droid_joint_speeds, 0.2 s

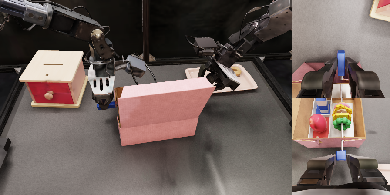R joints -44 2 42 53 32 -92, 187 -139 67, -7 56 -82, 100 9 -2, 20. L joints 26 10 21 1 58 21, 163 134 63, 0 -2 -100, 100 10 0, 14. Camera -314 55 530, 73 -6 -69, -8 -100 0

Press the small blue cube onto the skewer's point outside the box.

[0.00, 0.01, 0.00, 0.01, 0.00, -0.01, 1.00, 0.00, 0.00, 0.00, 0.00, 0.00, 0.00, 1.00]
